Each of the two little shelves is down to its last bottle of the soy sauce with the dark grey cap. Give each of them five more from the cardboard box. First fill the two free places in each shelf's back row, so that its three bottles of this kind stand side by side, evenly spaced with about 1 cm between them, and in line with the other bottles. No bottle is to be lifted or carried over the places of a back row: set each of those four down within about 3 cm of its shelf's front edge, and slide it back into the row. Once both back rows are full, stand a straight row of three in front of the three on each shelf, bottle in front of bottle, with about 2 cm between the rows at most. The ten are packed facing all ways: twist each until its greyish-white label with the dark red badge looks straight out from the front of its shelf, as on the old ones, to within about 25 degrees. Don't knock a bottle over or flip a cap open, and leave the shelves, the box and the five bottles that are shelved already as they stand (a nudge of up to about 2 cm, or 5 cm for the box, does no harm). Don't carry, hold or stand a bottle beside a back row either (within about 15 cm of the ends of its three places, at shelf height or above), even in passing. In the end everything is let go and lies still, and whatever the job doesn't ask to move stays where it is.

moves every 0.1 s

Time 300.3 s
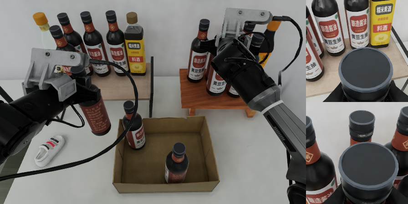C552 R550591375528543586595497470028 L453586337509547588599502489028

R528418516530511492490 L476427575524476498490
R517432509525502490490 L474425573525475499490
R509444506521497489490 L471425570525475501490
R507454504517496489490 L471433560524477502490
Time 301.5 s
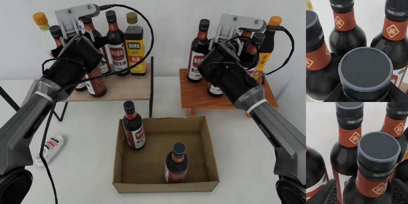C552 R549594372536545582592497461050 L441589375463546581591501541031

R508450492515499490500 L497479504509503507524
R510455499514499489500 L500473493508502507517
R511456501514498489500 L502467482508501507500
R511456502515498489500 L505463475508501507500
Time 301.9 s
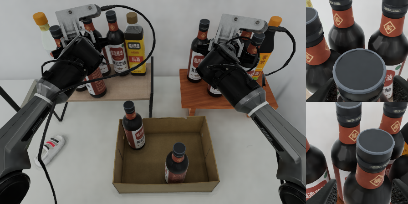C552 R549593370536545582592498461050 L443588372464546581592501540051

R511455502515498489500 L506463473508500507500
R509459503514498490500 L502469482508500507500
R507468504511499491500 L498475492508500507500
R506478504508500492500 L495479499508501508500
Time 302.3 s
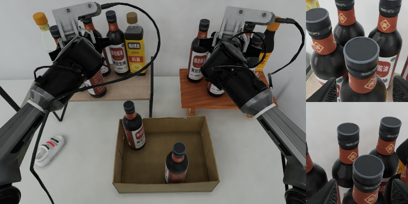C552 R550585370536536586593497463050 L445584366464546581591501541051

R505485503505500493500 L495480502508501508500
R505489501503501495500 L496480502508501508500
R504493500502501497500 L496479502509501508500
R502496500 L496480503508501507500
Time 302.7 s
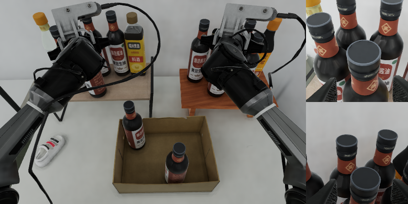C552 R551583371537532587593495463050 L444583366463544582591502541051

R502498500 L497484503506501505500
L497489502504500504500
L498494501502500503500
L499496501
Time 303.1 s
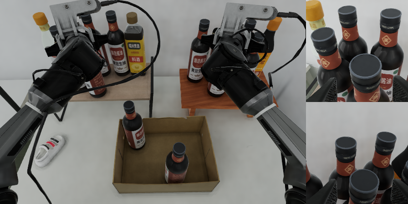C552 R551582371537531587593494463050 L444580366462538584592504540051

hold
hold
hold
R492504496500497504500 L501505501500508499500
R484507492501493509500 L503510501499517499500
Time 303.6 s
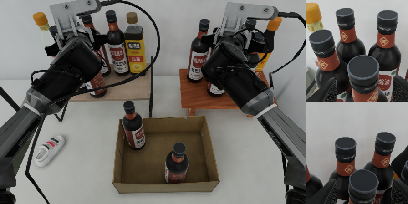C552 R551582370536531588593496463050 L444580366466537586593504536051

R468517484499483507500 L504514501500527497500
R455526479496474504500 L503517502500533495500
R441534474494465502500 L503512504502531494500
R433538470493459502500 L504504505504527493500
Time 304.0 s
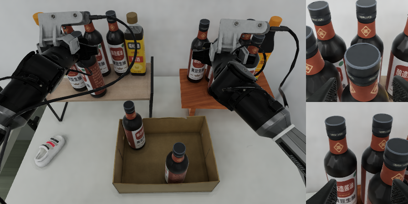C552 R541587364515534593599500484050 L443584366491539592600502509051

R429536468494457503500 L503499507505521493500
R427533466495457504500 L502495508505517493500
R434526469497462505500 L502494509504515492500
R441521473499466505500 L502494509503515491500
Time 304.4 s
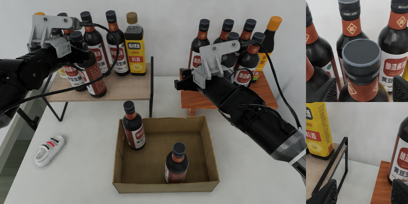C552 R519598353470541586595502532050 L442586367514539591599501484051

R451516478499472506500 L505493510503518490500
R458513482499476506500 L508492511502522489500
R462515484497479506500 L512489511504527489500
R464518484496480505500 L516485511505531488500
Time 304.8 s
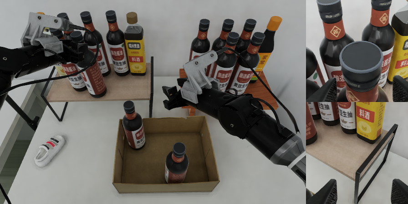C552 R507605344447545572581502559050 L442587370537540584592500460051

R460520481495478505500 L517485510505526488500
R455525478493476505500 L518484509505519487500
R452525476493473504500 L515484506504511487487
R451523474494472502500 L513482504503506487487
